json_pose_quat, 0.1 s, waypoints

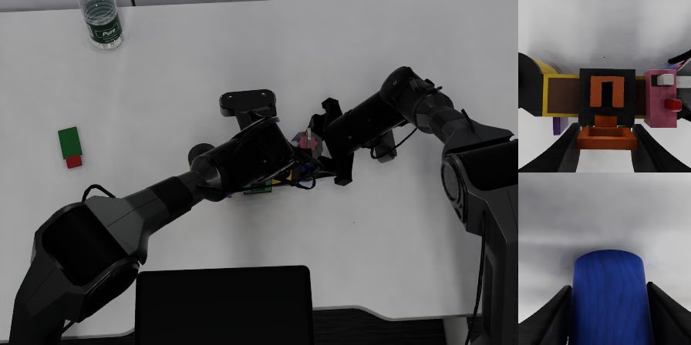R 380 -89 30, -3 61 -79, -100 -6 0, 49. L 334 -7 113, 38 3 -93, 6 -100 -1, 33. Camera -193 17 1144, 45 -2 -89, -5 -100 0
{"right": {"position": [0.380, -0.089, 0.030], "rotation": [0.223, -0.687, 0.650, 0.236], "gripper": 0.049}, "left": {"position": [0.334, -0.007, 0.113], "rotation": [0.011, -0.981, -0.028, -0.192], "gripper": 0.033}}

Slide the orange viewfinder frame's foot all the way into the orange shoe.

{"right": {"rotation": [0.222, -0.687, 0.650, 0.238], "gripper": 0.037}, "left": {"position": [0.338, -0.007, 0.113], "rotation": [0.006, -0.981, -0.035, -0.191], "gripper": 0.022}}
